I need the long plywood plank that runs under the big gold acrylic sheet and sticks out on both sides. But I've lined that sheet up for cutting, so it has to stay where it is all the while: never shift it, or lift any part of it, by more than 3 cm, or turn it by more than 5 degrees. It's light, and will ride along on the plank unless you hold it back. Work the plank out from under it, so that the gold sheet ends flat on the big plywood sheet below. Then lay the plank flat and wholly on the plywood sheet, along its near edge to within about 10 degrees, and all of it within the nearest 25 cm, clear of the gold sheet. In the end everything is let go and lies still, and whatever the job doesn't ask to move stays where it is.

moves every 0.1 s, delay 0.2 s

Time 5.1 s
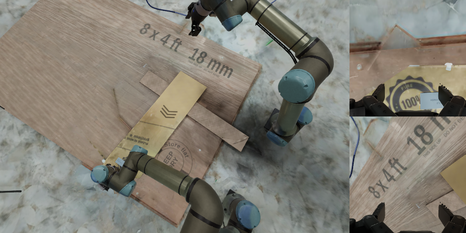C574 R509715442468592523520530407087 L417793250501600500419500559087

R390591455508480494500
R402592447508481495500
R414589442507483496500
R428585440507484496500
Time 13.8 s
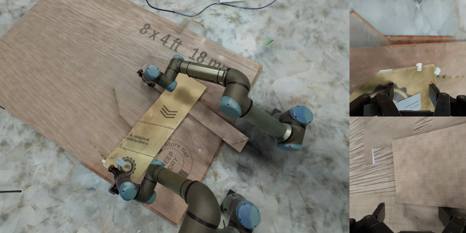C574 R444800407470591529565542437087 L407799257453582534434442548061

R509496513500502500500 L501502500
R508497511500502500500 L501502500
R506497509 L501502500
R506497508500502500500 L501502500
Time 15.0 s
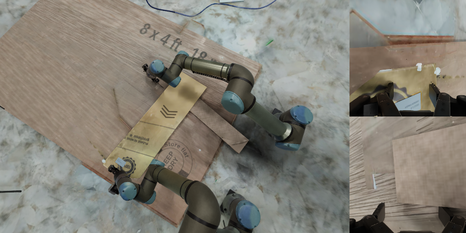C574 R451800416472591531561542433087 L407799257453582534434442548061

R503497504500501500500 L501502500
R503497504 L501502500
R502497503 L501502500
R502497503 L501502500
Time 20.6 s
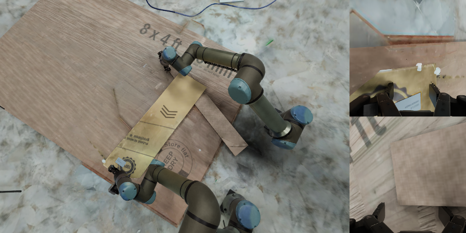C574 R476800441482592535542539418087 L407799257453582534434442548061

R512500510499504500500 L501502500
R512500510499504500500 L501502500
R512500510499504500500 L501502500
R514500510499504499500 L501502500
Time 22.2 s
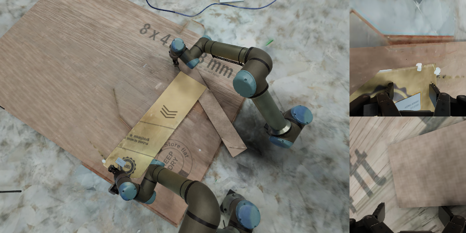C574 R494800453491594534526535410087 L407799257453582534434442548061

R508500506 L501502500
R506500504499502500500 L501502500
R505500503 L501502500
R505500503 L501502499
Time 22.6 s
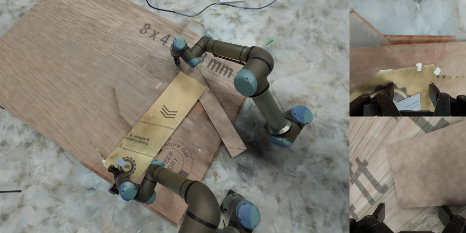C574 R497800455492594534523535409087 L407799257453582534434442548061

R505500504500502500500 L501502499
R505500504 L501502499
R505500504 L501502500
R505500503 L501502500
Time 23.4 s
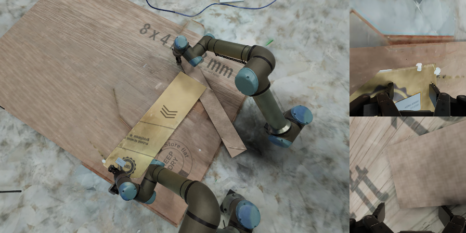C574 R500800456493594533520534408087 L407799257453582534434442548061

R503500502 L501502500
R503500502 L501502500
R503500502500501500500 L501502499
R503500503 L501502499
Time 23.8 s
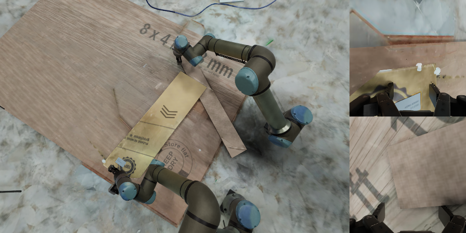C574 R501801457493594533519534408087 L407799257453582534434442548061

R503500503 L501502500
R503500503500501500500 L501502500
R503500502 L501502500
R503500502 L501502499
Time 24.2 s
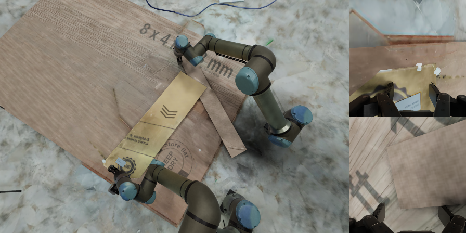C574 R502801458494594533519534408087 L407799257453582534434442548061

R503500502 L501502499
R502500502 L501502500
L501502500
L501502500
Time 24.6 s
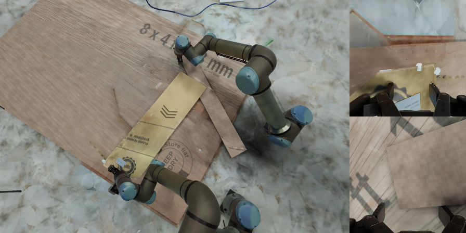C574 R503801458494594533518534408087 L407799257453582534434442548061

L501502499
L501502499
L501502500
L501502500
L501502500
L501502499
L501502499
L501502500
L501502500
L501502500
R501500500499501500500 L501502499
R502500501 L501502499
R503500502 L501502500
R503499502500501500500 L501502500
R504499502 L501502500
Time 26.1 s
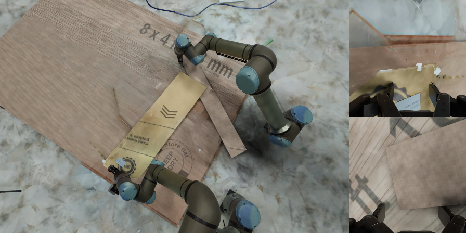C574 R504801458494594533517533407087 L407799257453582534434442548061

R505499502500502500500 L501502499
R506500503 L501502499
R506500503500503500500 L501502500
R508500504 L501502500
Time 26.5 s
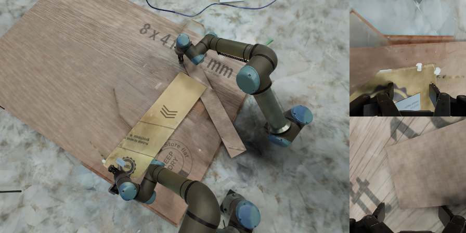C574 R505801459495594533516533407087 L407799257453582534434442548061

R510500505499504500500 L501502500
R514500506499504500500 L501502499
R515501506499505500500 L501502499
R516501506499504500500 L501502499
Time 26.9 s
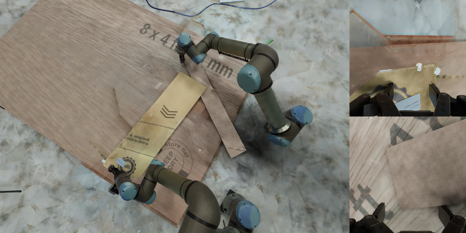C574 R508801461496595532512533406087 L407799257453582534434442548061

R515500507499504500500 L501502500
R515500507499504500500 L501502500
R515500506499504499500 L501502500
R514501505499504499500 L501502499
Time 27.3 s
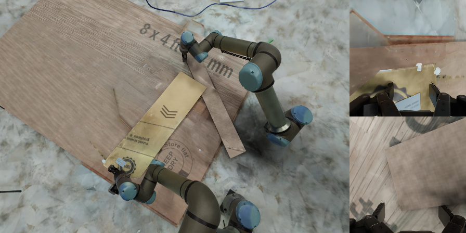C574 R514801463497595531507532405087 L407799257453582534434442548061

R515501505499504499500 L501502500
R515501505499504500500 L501502500
R516501506499504500500 L501502500
R516500506499504500500 L501502499
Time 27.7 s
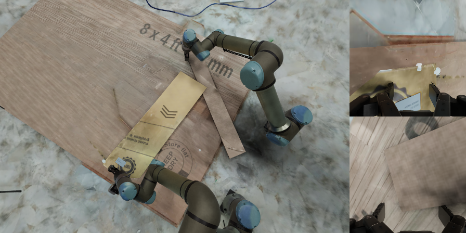C574 R519801465499595530503530405087 L407799257453582534434442548061

R516500506499504500500 L501502499
R516500505499505500500 L501502500
R514501504499504500500 L501502500
R514501504500504500500 L501502500
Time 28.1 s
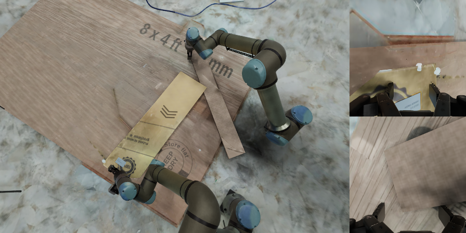C574 R525801467501596529498529404087 L407799257453582534434442548061

R515501504500503500500 L501502500
R516500505500504500500 L501502499
R516500505499504500500 L501502499
R517500505499504500500 L501502500
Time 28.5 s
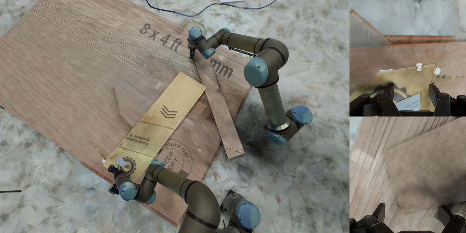C574 R530801469502596529494529404087 L407799257453582534434442548061

R517501504499504500500 L501502500
R515501504499504500500 L501502500
R514500504499504500500 L501502500
R515500503499504500500 L501502500
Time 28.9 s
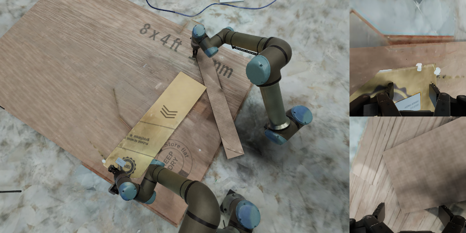C574 R536801471503596528489528405087 L407799257453582534434442548061

R516500503500504500500 L501502500
R516501503500504500500 L501502500
R516500504500503500500
R517500504499503500500
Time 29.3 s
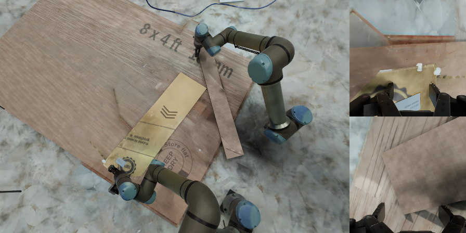C574 R541801472505596527484527405087 L407799257454582534434443548061

R514500503499503500500
R514500502499503500500
R514501502500503500500
R516501502500503500500
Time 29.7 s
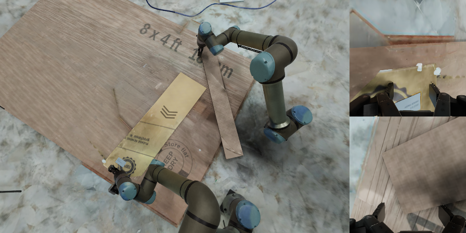C574 R546801473506596526480526406087 L407799257454582534434443548061

R514500503500503500500
R513500502500503500500
R512500502500503500500
R511500501
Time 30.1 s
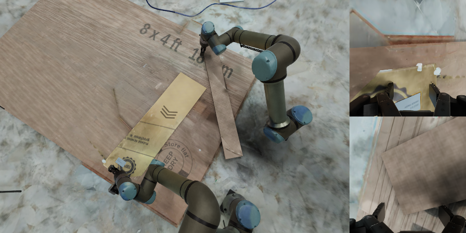C574 R552801474507597525477526406087 L407799257454582534434443548061

R510500501500502500500
R508500501
R505500501
R505500501500501500500
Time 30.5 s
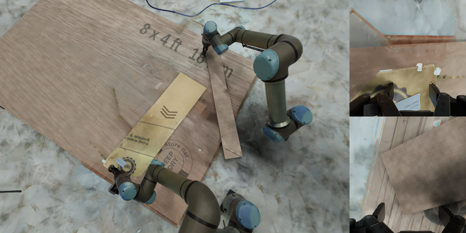C574 R556801475507597525474526407087 L407799257454582534434443548061

R505500501
R506500501500502500500
R505500500
R505500500
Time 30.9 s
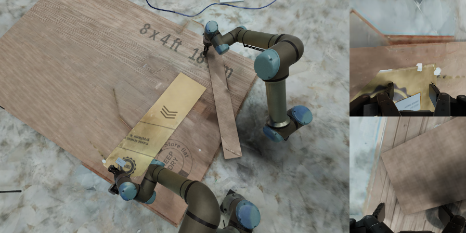C574 R558801475507597525473526407087 L407799257454582534434443548061

R505500500
R504500501500501500500
R503500500
R503500500
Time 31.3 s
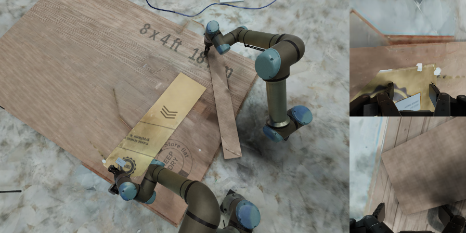C574 R559801475508597525472526408087 L407799257454582534434443548061

R503500500
R503500500
R503500500
R503500500500501500500
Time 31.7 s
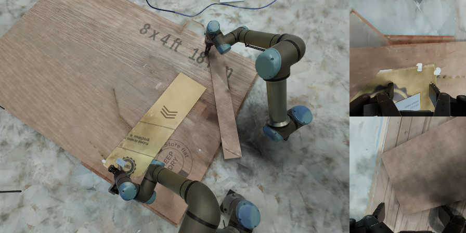C574 R560801475508597525471526408087 L407799257454582534434443548061

R503501500
R502501500
R503500500
R502500501
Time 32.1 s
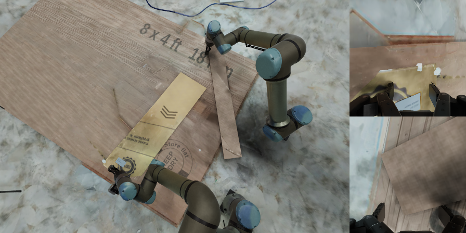C574 R562801475508597525470526408087 L407799257454582534434443548061

R503500501
R502500500
hold
hold
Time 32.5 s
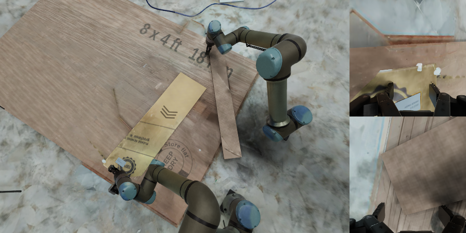C574 R562801476508597525470526408087 L407799257454582534434443548061

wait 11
L501496500
L501490500
L501484500
L500480500
L499480501
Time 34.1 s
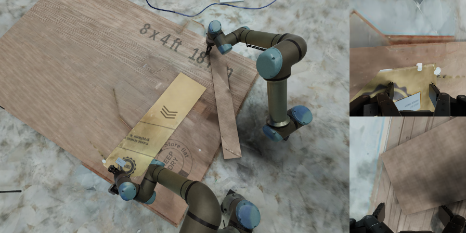C574 R563801475508597525470526408087 L408798256454582534433443548061

L499480501
L499480501
L499479501
L499484501
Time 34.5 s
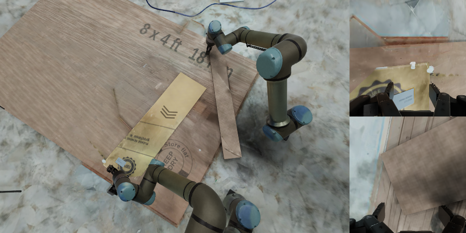C574 R563801475508597525470526408087 L408792256454582534433443548061

L499490501
L499496500
L499497500
L499497501
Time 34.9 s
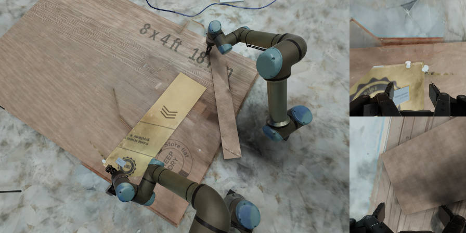C574 R563801475508597525470526408087 L408788256454582534433443548061

L500497500
L500498500
hold
hold
L503501504
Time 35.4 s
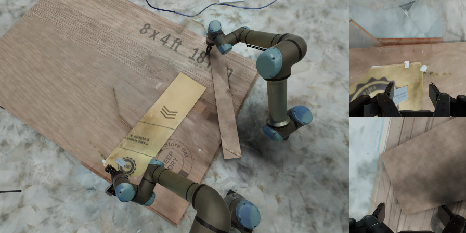C574 R563801475508597525470526408087 L407787256454582534434443548061

L511500517500502498500
L523499536500504497500
L538497555500506495500
L553497570500508494500
L568496580499509493500
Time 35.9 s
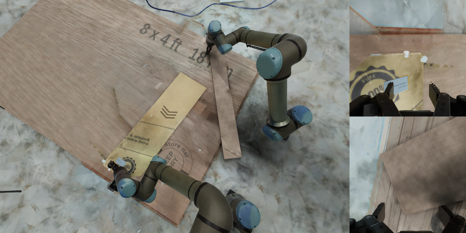C574 R563801475508597525470526408087 L413787264457583535434445550061

L583496587498511492500
L599496590497512491500
L613497587496514490500
L627497580495514490500
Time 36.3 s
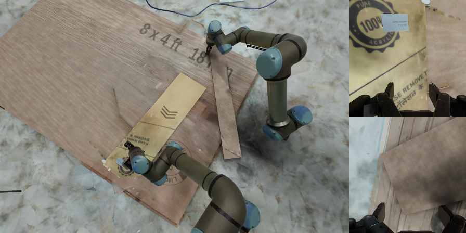C574 R563801475508597525470526408087 L438785293469587538436451559061

L636498569494515491500
L644498556493515491500
L648499541492516492500
L650500525490516493500
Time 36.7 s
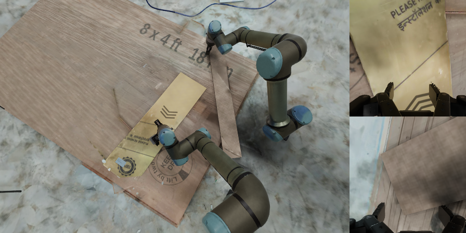C574 R563801475508597525470526408087 L484784321487592536442463573061

L646501509490516495500
L639502493489516497500
L630503480490516498500
L618504469490515500500
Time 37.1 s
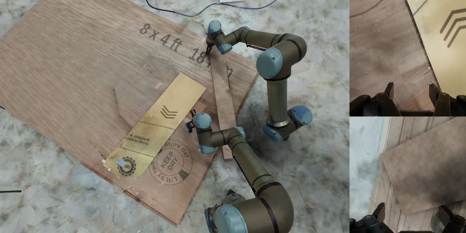C574 R563801475508597525470526408087 L537785329501597526456477587061

L606505460490514500500
L592504455491513502500
L578505452491513502500
L564505453493512503500
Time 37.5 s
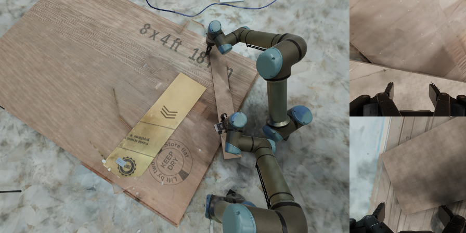C574 R563801475508597525470526408087 L579786318505599513473489596061

L551505456494510503500
L540504461496509503500
L530504468496507503500
L520503476497505503500
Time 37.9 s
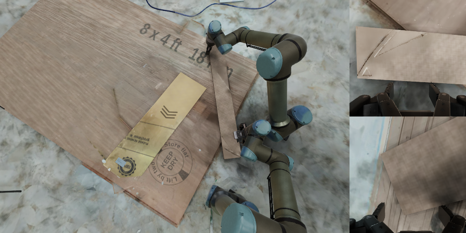C574 R563801475508597525470526408087 L602788302503600503487497599061

L511502485498503502500
L504501493
L501501498
hold
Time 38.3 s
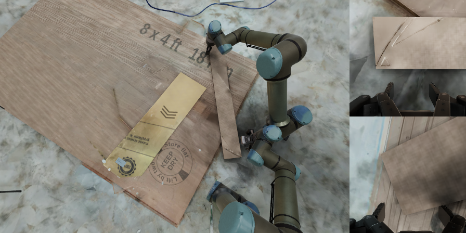C574 R563801475508597525470526408087 L609788294500600500493500600061

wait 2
R500501501498505501500 L499507500
R501502503496510501500 L498512500
R501503505495513502500 L497517500
R502505504496510501500 L498514500
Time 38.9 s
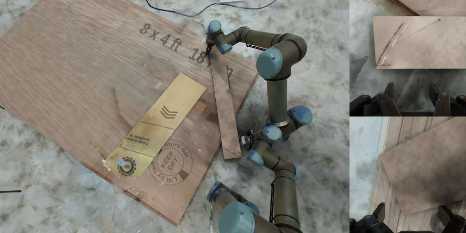C574 R563801475508597523467525409087 L609790294500600500494500600061

R502505503495510503500 L497514500
R503505503494511503500 L497514500
R504506504492513504500 L496516500500499500500
R503505502495508502500 L497511500
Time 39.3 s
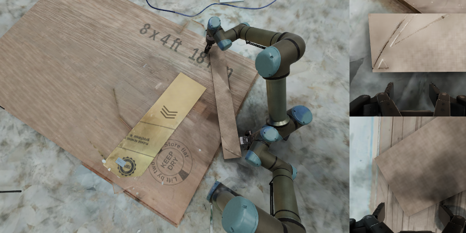C574 R563802476509598517455519413087 L608795294500600500494500600061

R503505501494508504500 L498511500
R504506499493510505500 L499513500
R505506499492512506500 L499515499
R504506499494509504500 L499511499
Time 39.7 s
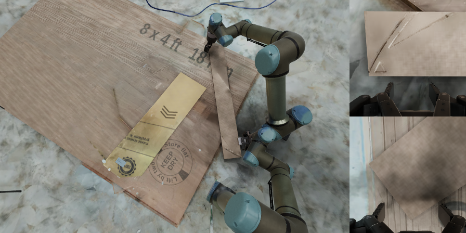C574 R564803477506600508444510418087 L607799294500600500493500600061

R502505499496506503500 L499508500
R502503499497504502500 L497505500
R503502498 L495503499
R504502497 L494500498
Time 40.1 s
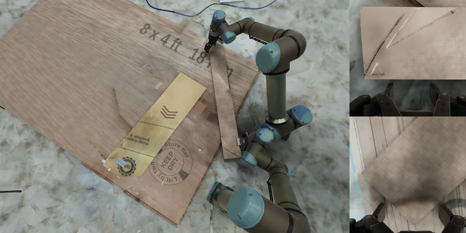C574 R565804476501600501435501424087 L607803294500600500493500600061

R504501496 L494500498
R504500496 L494499499
R504500496 L493500498
R504500497500501500500 L494500498500501500500
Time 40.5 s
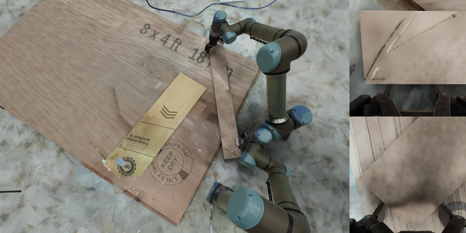C574 R566805475500600499434500425087 L605803293500600500493500600061

R504500499 L493500497
R505500499500502500500 L494500498500502500500
R505500499 L494500497
R508500498500503500500 L491500495500503500500
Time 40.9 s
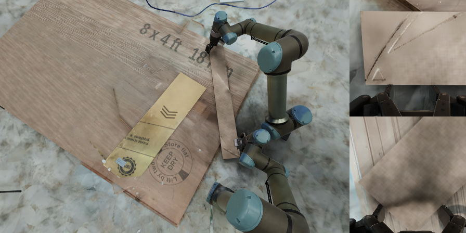C574 R567805474500600499434500425087 L603803292500600500494500600061

R510501497500504500500 L487499493500503500500
R511501497501504500500 L486499493500504500500
R510501496500504500500 L487500493500503500500
R511500496500504500500 L486500493500504500500
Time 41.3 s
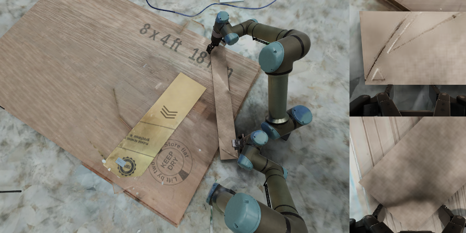C574 R570805473500600500431500428087 L600803290500600500498500600061

R512500495500504500500 L485500492500504500500
R513500495500504500500 L484500492500504500500
R512501496500504500500 L485500492500504500500
R512501496500505500500 L484500493500504500500
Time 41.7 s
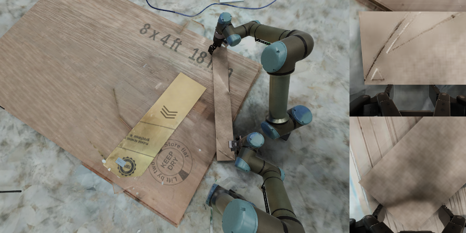C574 R573805471500600500428500431087 L595803288500600500503500600061

R512501495500504500500 L485500493500504500500
R512500495500504500500 L484500492500504500500
R509500497 L489500494
R509500496500503500500 L488500494500503501500
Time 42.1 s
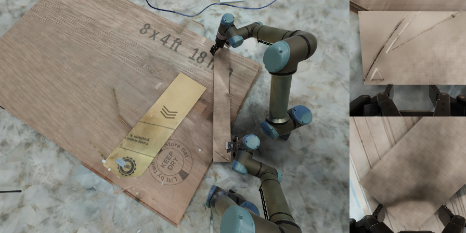C574 R577805469500600500424500435087 L590803285500600500508500600061

R510500495500504500500 L487500495500503501500
R513501493500505500500 L483500493500504500500
R513501494500505500500 L484500494500504500500
R513501494500504500500 L484500493500504500500
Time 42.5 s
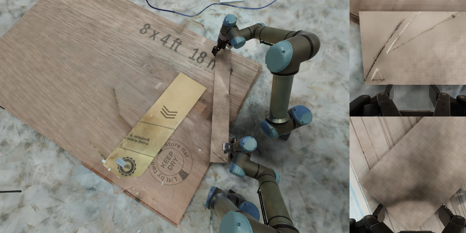C574 R581805468500600500422500438087 L585803283500600500512500599061

R512500494500504500500 L484500494500504500500
R512500494500504500500 L483500493500504500500
R512500494500505500500 L484500493500504500500
R510500496500503500500 L489500495
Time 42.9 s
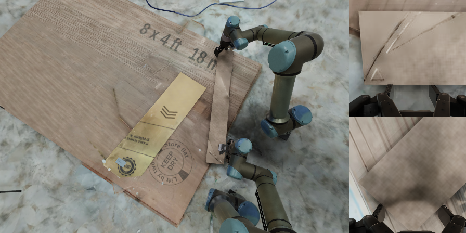C574 R585805465500600500419500442087 L580803281500600500517500599061

R509500495500503500500 L488500496500503500500
R510500494500503500500 L487500496500503500500
R512501492500505500500 L483500494500504500500
R513501492500505500500 L484500494500504500500
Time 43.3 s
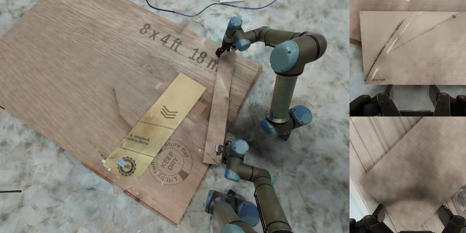C574 R588805463500600500416500445087 L575803279500600500521500598061

R513500492500505500500 L484500494500505500500
R513500491500504499500 L484500494500505500500
R512500492500504499500 L484500494500504500500
R512501492500504500500 L483500495500504500500
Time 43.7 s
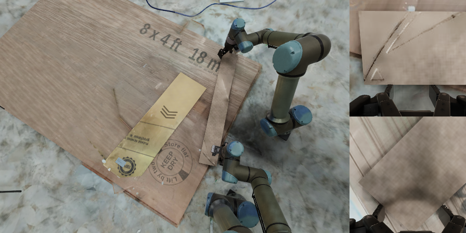C574 R592805460500600500413500450087 L569803277500600500526500596061

R510500494500504500500 L488500496
R510500493500504500500 L487500496500503500500
R510500492500504500500 L487500497500503501500
R512501490500504500500 L483500496500504501500
